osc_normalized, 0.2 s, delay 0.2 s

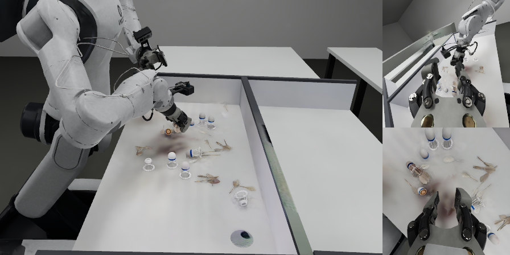R 333 -25 80, 40 46 -79, 76 -65 0, 37. L 231 138 263, 45 -89 6, -82 -44 -36, 39. Camera 383 -1096 653, -2 88 -48, 100 2 0

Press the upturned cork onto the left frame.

[0.040, 0.175, -0.008, -0.005, -0.005, -0.032, 0.38, 0.000, 0.000, 0.000, 0.000, 0.000, 0.000, 0.34]
